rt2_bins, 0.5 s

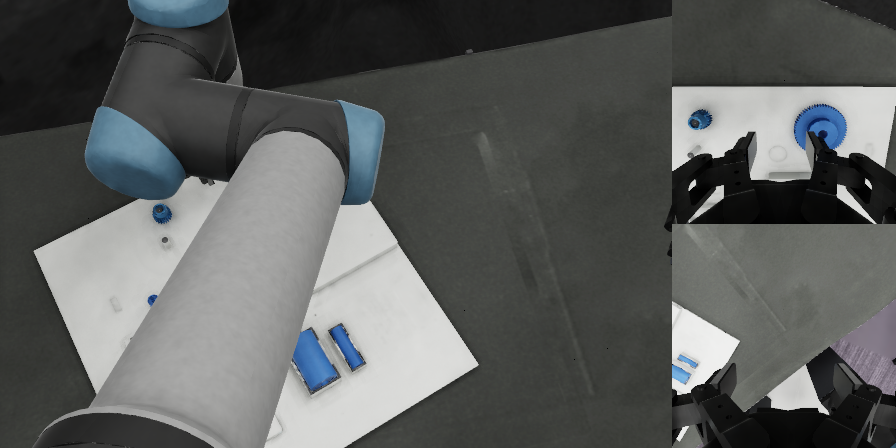R 325 -254 320, 1 -2 -100, -66 -75 0, 85. L 650 95 70, 0 0 -100, 28 -96 0, 45. Camera 239 64 777, 39 -10 -91, -24 -97 0

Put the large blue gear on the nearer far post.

0 128 128 128 128 128 128 0 133 103 117 128 128 128 119
